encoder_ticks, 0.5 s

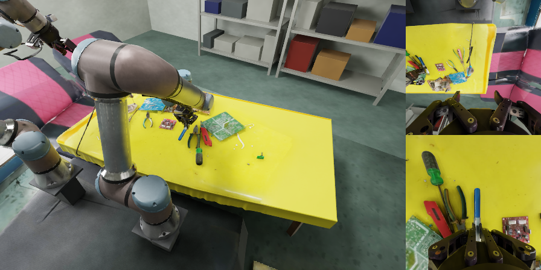R joints 89 -75 117 -131 -90 -4, 502 -155 42, -1 0 -100, -7 100 0, 11. L joints 71 -127 112 -103 -82 -16, 373 331 414, 48 -2 -87, 1 100 -2, 88. Camera -277 -577 823, 67 28 -69, 38 -92 0
3063,1198,3377,554,1025,1999,11,2855,604,3326,877,1115,1865,88

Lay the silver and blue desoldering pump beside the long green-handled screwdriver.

3061,1124,3403,600,1026,2069,0,2855,604,3326,877,1115,1865,88
